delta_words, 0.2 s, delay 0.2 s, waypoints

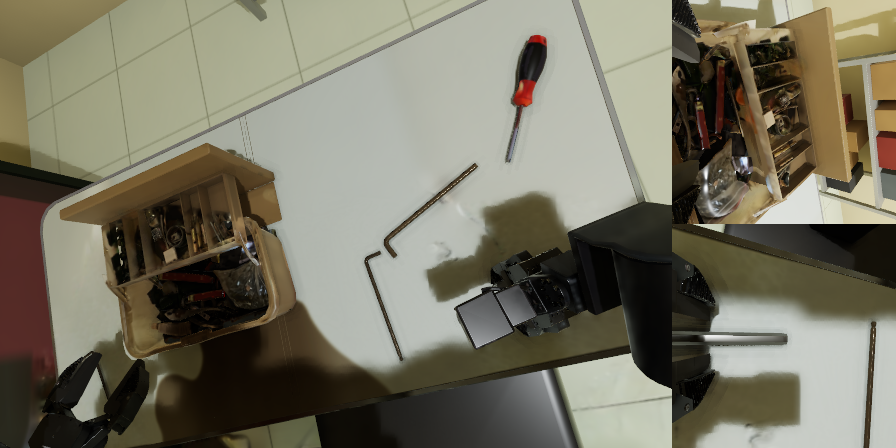R -13 713 -28, -34 93 -16, -42 0 91, 31. L -588 532 -110, 4 57 82, 100 0 -5, 82. Camera 727, -38 92 13, 92 38 0

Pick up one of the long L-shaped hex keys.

R left 1 down 2 away 1 tipaway 0 close 1
